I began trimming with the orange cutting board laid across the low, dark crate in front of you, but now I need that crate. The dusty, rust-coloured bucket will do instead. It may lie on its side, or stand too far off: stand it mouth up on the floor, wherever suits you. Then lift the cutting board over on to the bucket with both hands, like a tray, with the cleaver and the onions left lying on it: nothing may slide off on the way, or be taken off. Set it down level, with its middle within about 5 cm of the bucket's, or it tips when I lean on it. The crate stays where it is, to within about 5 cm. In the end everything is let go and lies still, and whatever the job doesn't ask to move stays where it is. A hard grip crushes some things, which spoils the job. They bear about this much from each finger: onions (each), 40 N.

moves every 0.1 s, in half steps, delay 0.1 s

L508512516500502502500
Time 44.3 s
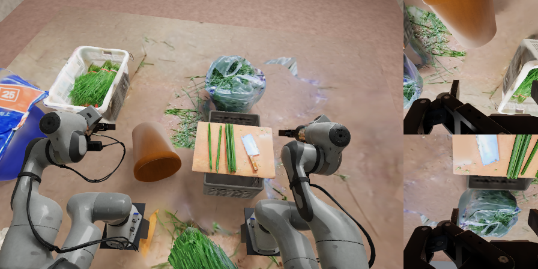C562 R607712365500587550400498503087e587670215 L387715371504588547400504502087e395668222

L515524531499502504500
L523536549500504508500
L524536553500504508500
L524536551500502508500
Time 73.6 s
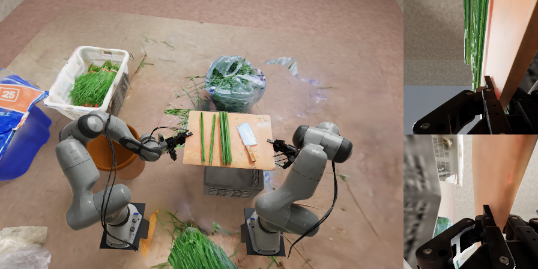C562 R606791397411500546500400500013e623685340 L485793408588500547499600500013e372692352

R441482506 L435472496500498498490e483452469
R438488507500498500490 L433478496500496498490
R438494507e482476491 L432486493
R436496507500498498490e483478492 L431490495500496498490
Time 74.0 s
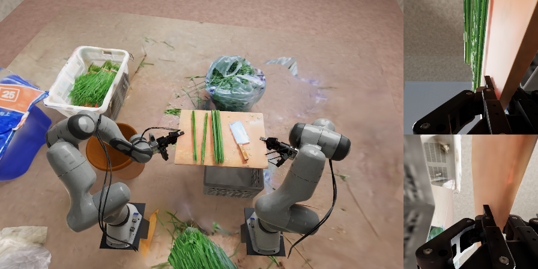C562 R593788398410499544501400500013e617680339 L472789406587501549499600500013e367684346

R439500505 L433492496
R441500506500498498490 L435490494
R438498507 L433490496500498498490
R436498509500498498490 L431490495
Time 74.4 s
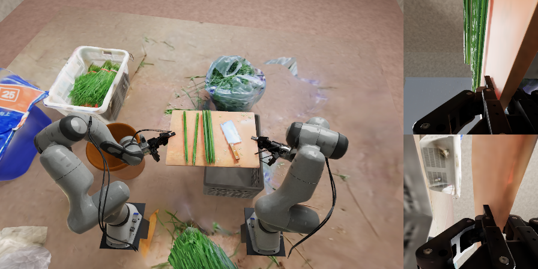C562 R579788399409500542501400501013e612677339 L458790404586501551499600499013e362681341

R436500507 L431490495501496496490
R436500507500498498490 L433490496
R436500507 L433490496501498496490e493482480
R436498507500498498490 L431488497502498499490e495480480
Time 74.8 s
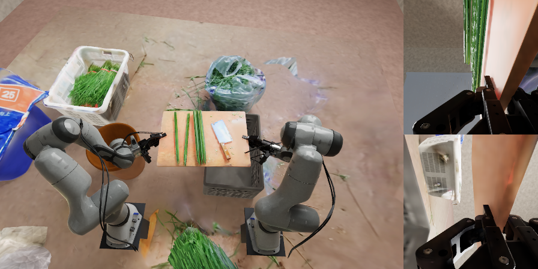C562 R566788400409500541500400500013e607676340 L445790403585501553499600499013e358678336

R437500505 L433488496
R437502505500498498490 L433490496502498499490
R435500506 L431492495501496496490
R435500506500498498490 L431490495
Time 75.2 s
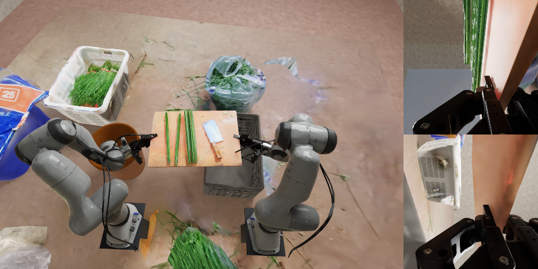C562 R553788401408500539500400500013e601675340 L431790401584501554499600499013e355676332

R436500507500498500490 L431488497
R437500505500498500490 L433488498502498499490
R435500506500498498490 L431490497
R435502506500496498490 L431492497500498498490
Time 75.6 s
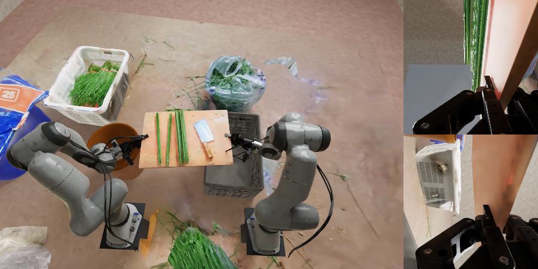C562 R537788403407500537500400500013e595674341 L416790399582501557499600499013e351675327

R433502506e483502502 L429490497500498498490
R435502506 L431490497
R435502504500498500490 L431490497502498499490
R435502504 L431490497
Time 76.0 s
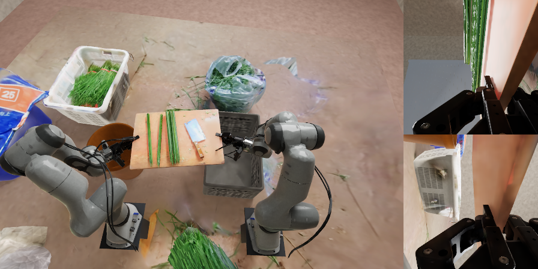C562 R524788404406500535500400500013e591675341 L403790398581501558499600499013e348674323

R433502506500496500490 L428490499503498497490e494500492
R433500506 L429492497501498496490e494502492
R435502506500498498490 L430492499
R435502506500498498490 L430490499500498498490
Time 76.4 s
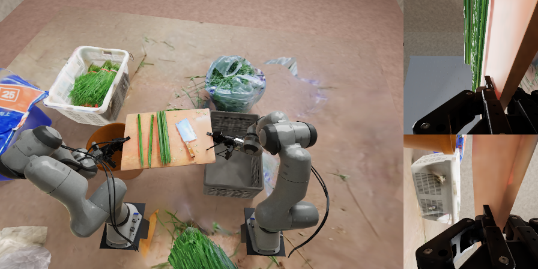C562 R510788405405500533500400500013e586676342 L389790396580501560499600499013e346675321

R433502506 L429490497
R433504506500496500490 L429492497502496499490
R433504506 L429492497
R433502506498496500490 L428494499
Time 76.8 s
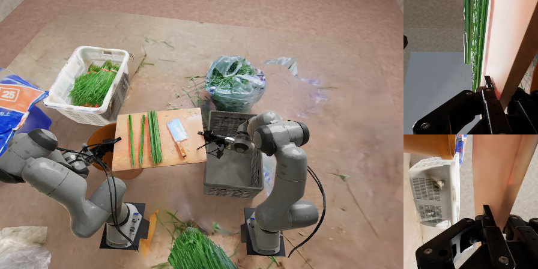C562 R495788406405499530501400500013e579678343 L374789394578501562499600500013e342676317

R431500503 L426492498500498498490
R431500503500498498490 L428490499
R433502504500498498490 L429490497502498499490
R431504505 L429492497502498499490
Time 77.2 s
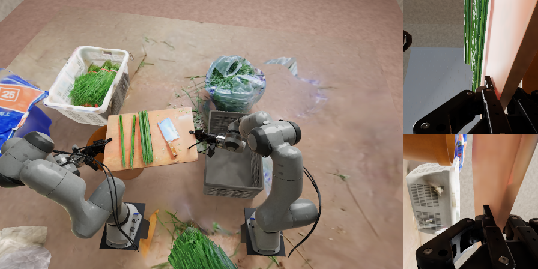C562 R482788407404500528500400500013e574681343 L362789393577501564499600499013e339678315

R431504505500496498490 L427492496
R431504505 L429492497500498498490
R431502505500496500490 L428490499
R431502503 L428490499500498498490
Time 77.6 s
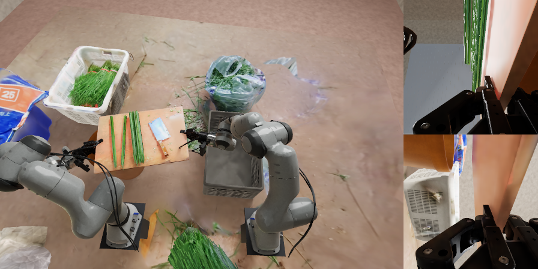C562 R466788408403500526500400500013e567685344 L346790391576501565499600499013e335682312

R431502503500498498490 L427490496
R431502503499498498490 L427492496500498498490
R431502505500496498490 L426492498500498498490
R430504507 L428490499502498499490
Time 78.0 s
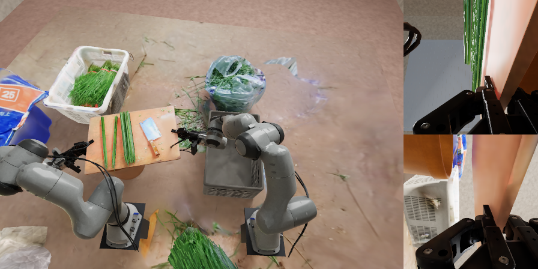C562 R452788409403500524500400500013e561690344 L332790389574501567500600499013e331686310

R431510505 L428496499
R431514503499498498490 L427500496500498498490
R433522506 L431510497
R435526506500498500490 L433514498502498499490
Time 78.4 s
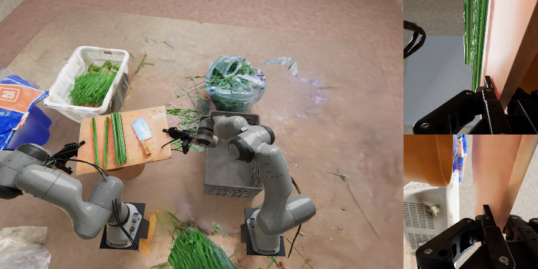C562 R439790410402500522500400500013e555697344 L320791388573501568500600499013e328692308

R439536505500498500490 L436522501
R441540504 L438526499500498498490
R443540506499498498490 L438528499
R441540506 L438526499502498499490
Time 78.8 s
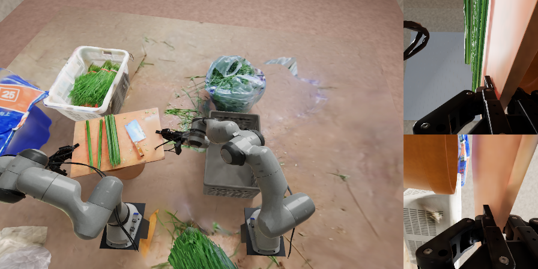C562 R426798411402500520500400500013e547710344 L307800386571501570500600499013e323705307

R445540507500496498490 L442526500
R451538504 L449522500
R466528504 L462512503500500498490
R476524504 L472508505
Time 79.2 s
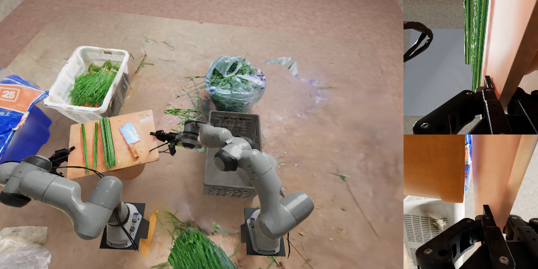C562 R416805412402500518500400500013e542723341 L298807385570500571500600500013e320716305

R483524504 L478508505
R485526502 L481510503
R485522501 L481508503
R491512502 L487496503
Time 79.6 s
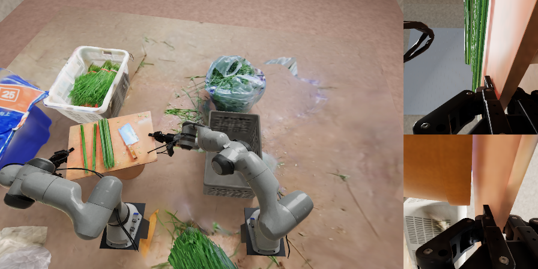C562 R414809412402500518500400500013e540729340 L295811385570500571500600500013e320722305

R495510503 L490494506
R499514504 L495498505
R500520502 L495504505
R498520501 L493504504
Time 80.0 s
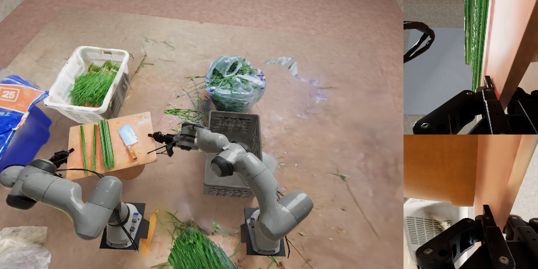C562 R413812412402500518500400500013e539732339 L295813385570500571500600500013e320725305

R498514501 L492500506
R498508501 L492492506
R500506500 L494492507
R500506500 L494494507
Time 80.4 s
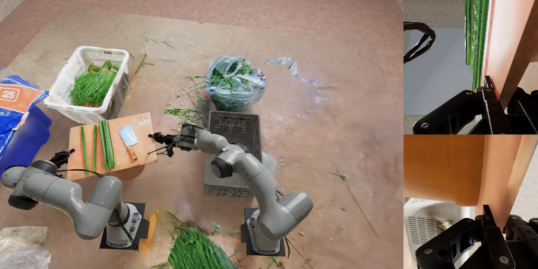C562 R413813412402500518500400500013e539734338 L295814385571500571500600500013e320727305

R500506500 L494494507
R500506500 L494494507
R500506500 L494494507
R500504500 L495494505
R500504500 L495494505
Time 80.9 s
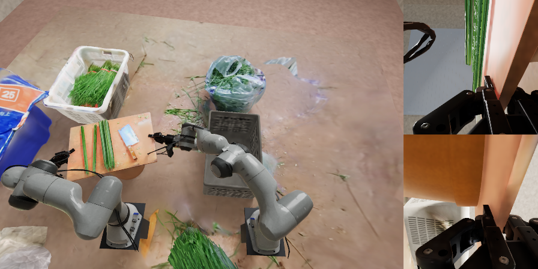C562 R413813412402500518500400500013e539734338 L295814385571500571501600500013e320727305

R500504500 L495494505
R500504500 L495494505
R500504500 L495494505
R500504500 L495494505
R500504500 L495494505
R500506500500500498536 L495494505500498500537
R500508500500500498536 L495496505500498500537
R500508500500500498535 L495498505500498500536
R499510498499500498525 L503510503498502501526
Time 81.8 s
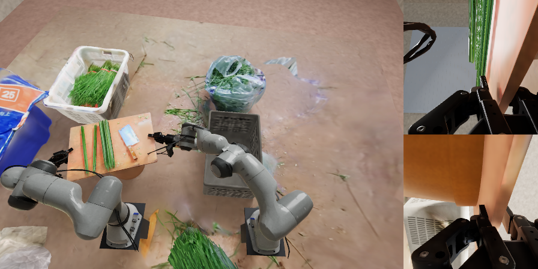C562 R413812413402499518501400500028e539734338 L293812385570499572501600501029e320727304

R513520491499500496516 L499514496500502502516
R523524483499500496506 L487512484500500502506
R541512485 L475510469
R548508489 L471510466
